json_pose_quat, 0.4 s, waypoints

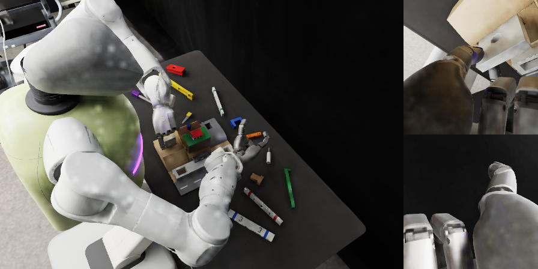R 568 -109 167, 60 79 10, -65 41 64, 95, tips -55 -39 202, -54 -149 200, -20 -74 103, 1 -77 96, 20 -84 87. L 273 56 92, 0 -4 -100, -3 -100 4, 16, tips -42 80 196, -40 104 196, -20 74 102, 0 76 96, 18 82 86. Camera 68 -598 1023, 30 52 -80, 86 -50 0
{"right": {"position": [0.568, -0.109, 0.167], "rotation": [0.511, -0.077, 0.666, 0.538], "gripper": 0.095, "thumb": [-0.055, -0.039, 0.202], "index": [-0.054, -0.149, 0.200], "middle": [-0.020, -0.074, 0.103], "ring": [0.001, -0.077, 0.096], "little": [0.020, -0.084, 0.087]}, "left": {"position": [0.273, 0.056, 0.092], "rotation": [0.022, 1.000, -0.015, -0.001], "gripper": 0.016, "thumb": [-0.042, 0.080, 0.196], "index": [-0.040, 0.104, 0.196], "middle": [-0.020, 0.074, 0.102], "ring": [0.000, 0.076, 0.096], "little": [0.018, 0.082, 0.086]}}

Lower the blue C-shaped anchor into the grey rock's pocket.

{"left": {"position": [0.275, 0.058, 0.110], "rotation": [0.019, 1.000, -0.011, -0.002], "gripper": 0.027, "thumb": [-0.044, 0.077, 0.198], "index": [-0.042, 0.108, 0.198]}}
